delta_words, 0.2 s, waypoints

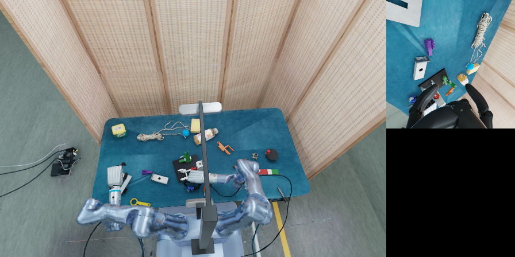R -30 1379 447, -35 69 -63, -93 -21 29, 47, tips -35 95 118, -52 130 136, -52 87 95, -55 85 65, -70 83 53. L -403 1197 491, 45 69 57, -12 -58 81, 41, tips 23 97 120, 45 126 140, 38 76 82, 48 74 63, 62 70 51. Camera 1406, -1 84 54, 100 1 0

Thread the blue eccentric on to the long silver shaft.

R down 5 away 1 tipaway 0 open 7t500500500i500499500 L right 0 tipaway 0 open 7t500501499i500499500l500500500
